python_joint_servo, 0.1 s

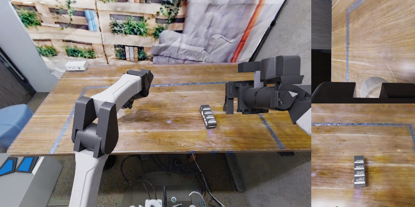R joints 0 73 71 -41 0 -1, 338 -253 230, 74 0 -68, 1 -100 1, 73. L joints -20 135 121 -64 -53 -1, 471 227 123, 38 72 -59, -3 -62 -78, 5. Camera 1 34 624, 69 -1 -72, -3 -100 -2
right.servo_j([0.003, 1.268, 1.240, -0.715, 0.005, -0.014])
right.gripper.move(0.073)
left.servo_j([-0.343, 2.359, 2.105, -1.118, -0.932, -0.025])
left.gripper.move(0.005)

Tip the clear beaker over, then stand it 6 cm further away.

left.servo_j([-0.381, 2.417, 2.188, -1.212, -1.112, -0.058])
left.gripper.move(0.000)
